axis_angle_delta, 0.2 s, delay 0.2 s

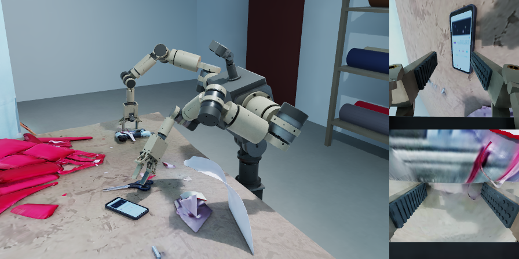R 531 -564 5, 3 -21 -98, 99 12 0, 74. L 639 272 106, 59 39 -70, -59 -39 -71, 49. Base. Head -8 58. Camera 872 1625 808, -31 -89 -34, -95 32 0

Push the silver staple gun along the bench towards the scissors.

right position: -0.2 2.3 0.0; rotation: 0.38 0.29 -0.88 1.4; gripper: 7.2
left rotation: 0.61 0.50 0.62 0.1
base: 0.0 0.0 0.0
head: 0.1 0.1
